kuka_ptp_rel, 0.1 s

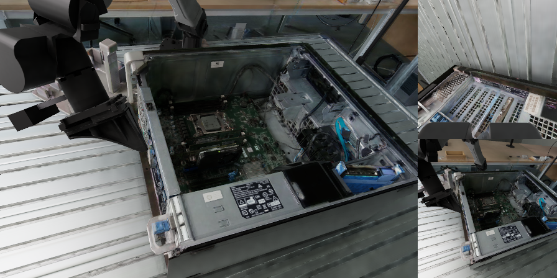R joints -9 130 114 -56 -37 62, 493 54 132, 33 55 -76, -81 -25 -53, 0. Camera 746 186 497, -65 -6 -76, -25 96 15

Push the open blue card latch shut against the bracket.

PTP_REL {A1 0.13, A2 -0.17, A3 -0.73, A4 0.33, A5 -0.14, A6 0.20}
GRIP(0.3)
